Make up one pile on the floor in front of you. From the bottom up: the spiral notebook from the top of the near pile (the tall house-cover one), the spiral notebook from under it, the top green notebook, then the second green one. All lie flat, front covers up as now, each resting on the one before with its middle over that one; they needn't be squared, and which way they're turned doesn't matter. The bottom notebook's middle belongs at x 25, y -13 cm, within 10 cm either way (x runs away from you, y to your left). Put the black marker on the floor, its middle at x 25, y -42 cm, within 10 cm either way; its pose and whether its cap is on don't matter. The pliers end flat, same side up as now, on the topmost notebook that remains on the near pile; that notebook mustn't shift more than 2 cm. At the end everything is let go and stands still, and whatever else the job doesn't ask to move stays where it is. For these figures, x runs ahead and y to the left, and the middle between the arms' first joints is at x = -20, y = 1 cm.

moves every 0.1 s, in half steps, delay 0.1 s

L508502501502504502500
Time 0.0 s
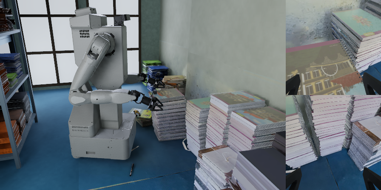C520 R537658612592538490490497401089e379645633 L550655733593535489489497401089e392646745

L516504502502510504500
L537506507507520507487
L555508513511528511487
L580510520517540514478
L595508525520548516485
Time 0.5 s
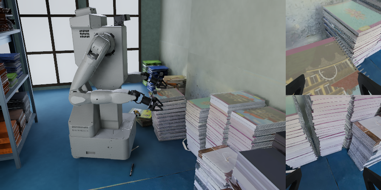C520 R537658612592538490490497401089e379645633 L556658733588542476474499403071e401648755

L607514528522556520476e677484676
L620516533524564524485e707460689
L634520537529572527476e738432696
L647520546531578531485e766404696
L662518561535584535476e793378683
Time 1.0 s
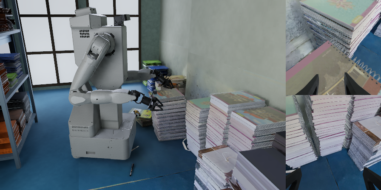C520 R537658612592538490490497401089e379645633 L571661733572553455445503417031e426647779

L674518574538590537484e814356659
L668522580538584537480e799356628
L651520588535574533490e767364605
L646524599535572533500e757366584
L634518604535562529500e730374569
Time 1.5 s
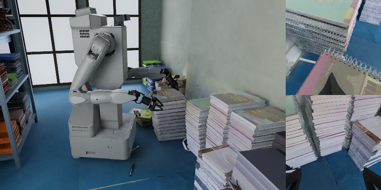C520 R537658612592538490490497401089e379645633 L584666730551562440422503437000e452640792

L616536603531552525500e698392550
L598552599528544523500e666410532
L579554593524534518500e630428520
L560552581519524514500e595446511
L544532564515514509500e565462508
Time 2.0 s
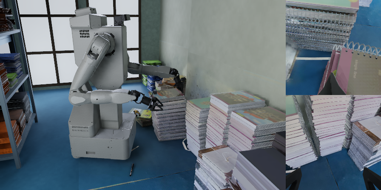C520 R537658612592538490490497401089e379645633 L595674736530572438410500457000e472631796

L530508543508504503500e535478505
L514494517
L504498504
hold
hold
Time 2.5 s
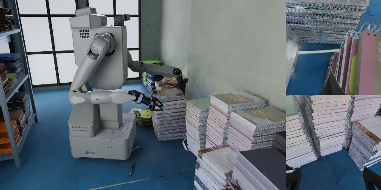C520 R537658612592538490490497401089e379645633 L599677742526576440408500460000e479627797

hold
hold
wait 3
L490502497
L480500496
L465506493
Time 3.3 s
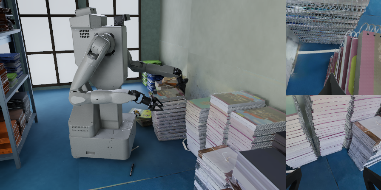C520 R537658612592538490490497401089e379645633 L599676742526576440408500460000e479627798

L457512494
L455514496
L455512494
L451510493
L443514489
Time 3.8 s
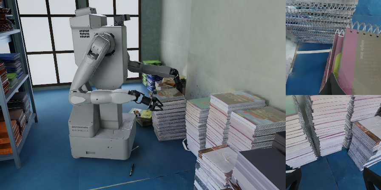C520 R537658612592538490490497401089e379645633 L592676741529575441409503459000e472628801

L434518484499502508500
L432520480499502508500
L434520480499504508500
L434522480499504510500
L446520485499504510500
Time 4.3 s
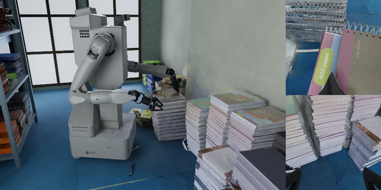C520 R537658612592538490490497401089e379645633 L585675740532575442410506458000e464629804

L461518488499504510500
L469504489497504510500
L473492491497504510500
L467460487499504508500
L465430487502502502500
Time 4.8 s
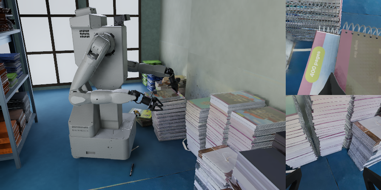C520 R537658612592538490490497401089e379645633 L580674738528576442409502458000e461628806

L443432491514498477514
L417448496522494458510
L366476487531492447517e340484545
L329482476538490436509e303478543
L308468472545488419516e275466537
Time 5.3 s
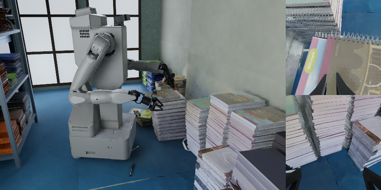C520 R537658612592538490490497401089e379645633 L570662737542575449412521458015e450625813

L286452470553486405512e248452534
L260440469560484392517e225436528
L231428463565482379512e204424516
L207430462570480371514e189416499
L185430464577478360509e177412478
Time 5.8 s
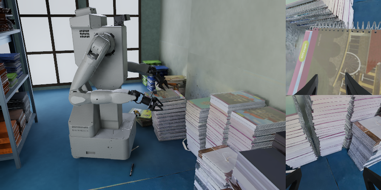C520 R537658612592538490490497401089e379645633 L555665736562570466423549460039e430624815

L165448466583476358510e166416451
L147464467588472353507e159422418
L150482471589472355507e170434393
L154500473589472357500e186444369
L184518468582476370500e223462358
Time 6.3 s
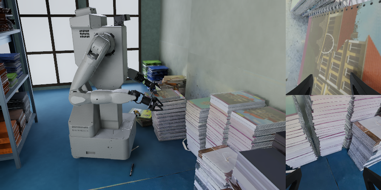C520 R537658612592538490490497401089e379645633 L537671738584553486446578470052e408623810

L215538463573480383500e263478350
L249550456562486408500e306484360
L285562452548492435500e348490376
L323574453531496469500e386488404
L500500500500500500500
